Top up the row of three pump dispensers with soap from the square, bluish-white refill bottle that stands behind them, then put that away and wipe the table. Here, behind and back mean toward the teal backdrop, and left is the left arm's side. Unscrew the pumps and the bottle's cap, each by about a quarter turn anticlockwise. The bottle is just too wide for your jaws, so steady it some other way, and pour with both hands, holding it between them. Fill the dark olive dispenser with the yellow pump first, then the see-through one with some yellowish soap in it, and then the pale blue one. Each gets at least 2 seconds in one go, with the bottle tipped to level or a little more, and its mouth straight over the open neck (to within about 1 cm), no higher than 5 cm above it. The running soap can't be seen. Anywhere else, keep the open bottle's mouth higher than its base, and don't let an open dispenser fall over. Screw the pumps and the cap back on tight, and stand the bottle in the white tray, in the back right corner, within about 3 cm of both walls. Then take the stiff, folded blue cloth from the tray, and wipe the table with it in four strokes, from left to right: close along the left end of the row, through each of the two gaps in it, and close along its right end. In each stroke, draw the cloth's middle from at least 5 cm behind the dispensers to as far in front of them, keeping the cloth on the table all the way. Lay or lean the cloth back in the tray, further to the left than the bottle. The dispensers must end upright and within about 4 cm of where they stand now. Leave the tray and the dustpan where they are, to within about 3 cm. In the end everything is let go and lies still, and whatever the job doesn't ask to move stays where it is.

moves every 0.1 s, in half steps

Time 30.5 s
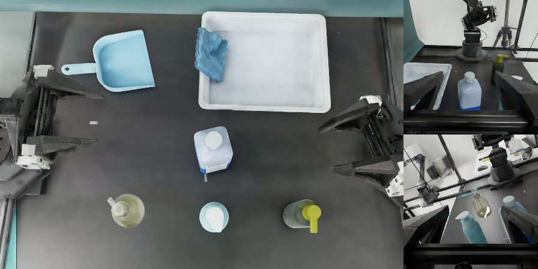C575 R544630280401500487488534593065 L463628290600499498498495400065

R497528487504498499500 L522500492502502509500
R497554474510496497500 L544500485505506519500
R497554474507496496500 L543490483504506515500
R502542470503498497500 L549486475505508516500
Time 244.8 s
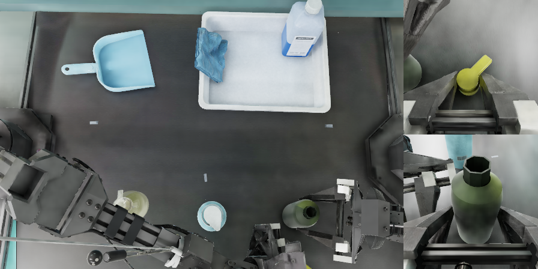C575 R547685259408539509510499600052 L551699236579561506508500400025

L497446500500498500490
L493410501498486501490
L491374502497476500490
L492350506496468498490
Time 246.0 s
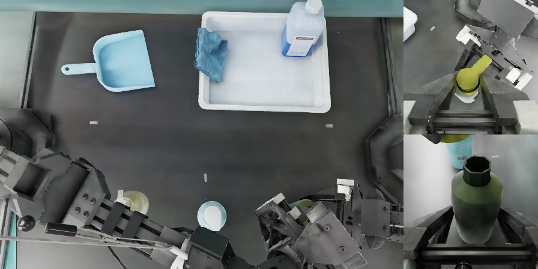C575 R547685259408539509510499600052 L551659257564562546559500419025

L507492533500484497490
L505494522500490497490
L503500513
L502506509
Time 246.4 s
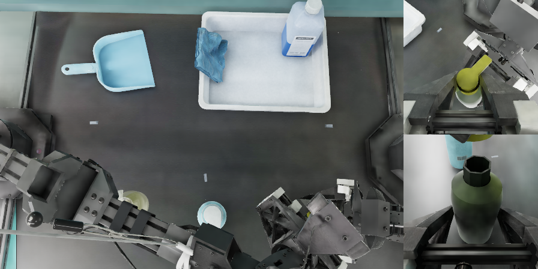C575 R547685259408539509510499600052 L551660260562561549563499422025

L502514506
L501512504
L501508507
L499504506
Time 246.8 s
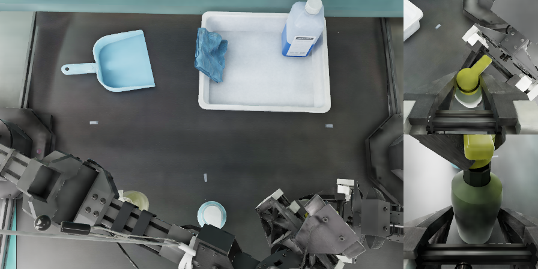C575 R547685259408539509510499600052 L552664260561561550563500422025

L499494508
L499486506
L498480501
L498478501
L498478501
L498476501
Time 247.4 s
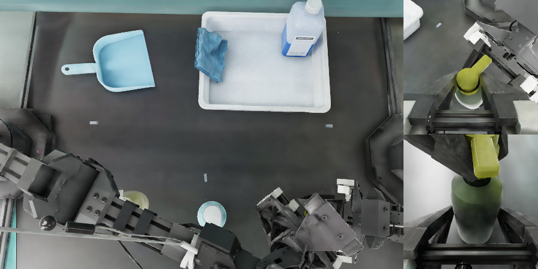C575 R547685259408539509510499600052 L552666261561562550563501423025

L498478501
L498480501
L500488500
L500494500
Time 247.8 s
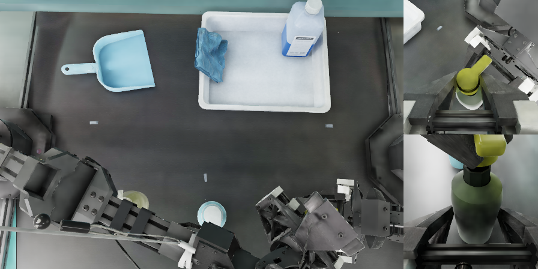C575 R547685259408539509510499600052 L552663261562561550563500423025

hold
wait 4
L500506500
L500514500503500500490
L500510500
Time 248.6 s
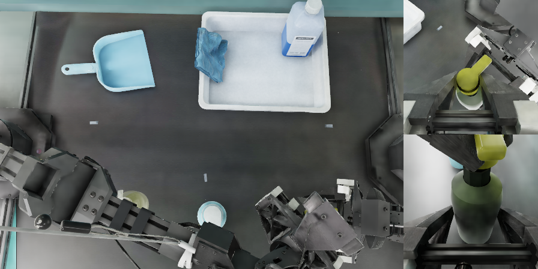C575 R547685259408539509510499600052 L552664261562560550563500423025

L502514499
L500518497501500502490
L500518497
L500524497
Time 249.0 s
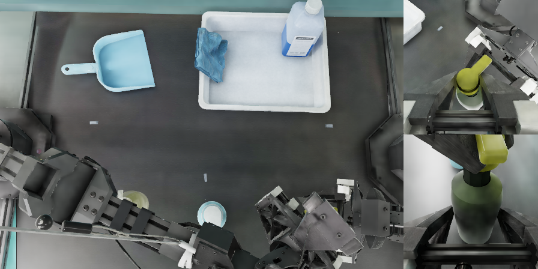C575 R547685259408539509510499600052 L552664261562560551564500423025

L499530498
L499530496
L500528500
L500526500
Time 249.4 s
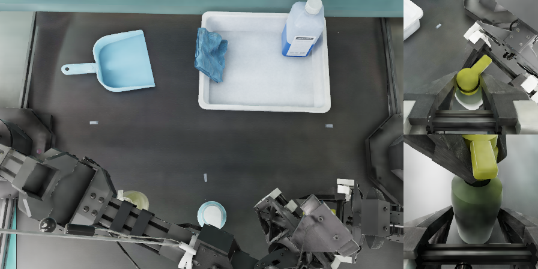C575 R547685259408539509510499600052 L552667261562560551563500423025

L500526500
L500520500
L500524500
L500526500
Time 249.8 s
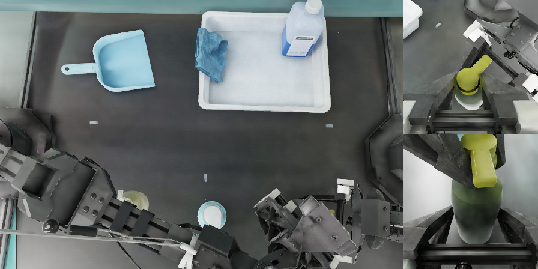C575 R547685259408539509510499600052 L552668261562560551563500423025

L500528500
L500500500500500500490
L500500500
L500504497
L500504497
L500492500
L500484500
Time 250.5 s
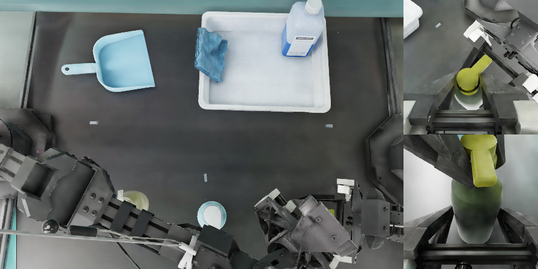C575 R547685259408539509510499600052 L552668261562559551564500423025

L502484499
L502490499
hold
hold
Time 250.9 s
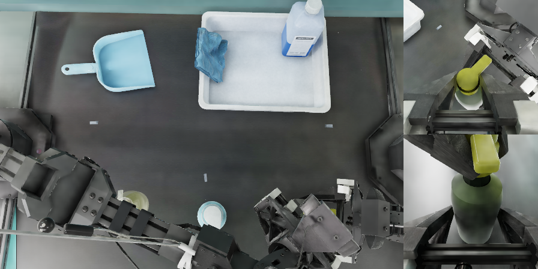C575 R547685259408539509510499600052 L552666261562559551564500423025

hold
L500494500502502499490
L498490501
L496490501
